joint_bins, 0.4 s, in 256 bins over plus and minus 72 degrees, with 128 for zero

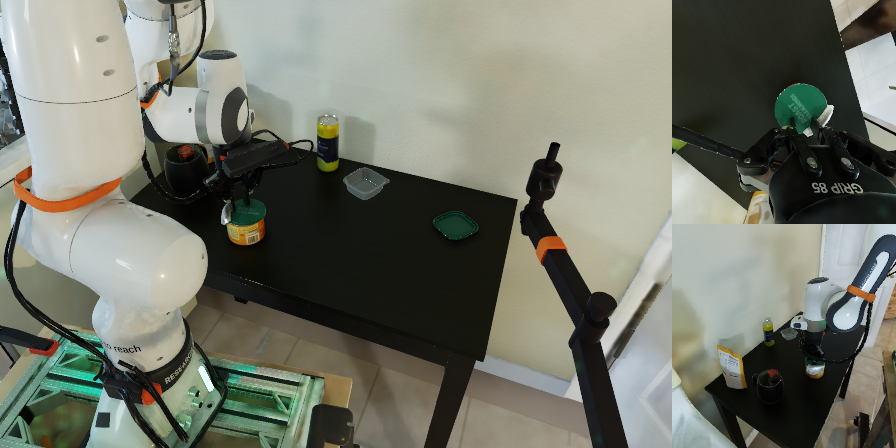R joints -14 9 18 -149 -6 158 -41, 441 37 78, 0 0 -100, -76 65 0, 34. Camera -369 -355 792, 73 15 -66, 21 -98 1

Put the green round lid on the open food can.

129 128 128 127 128 128 128 99
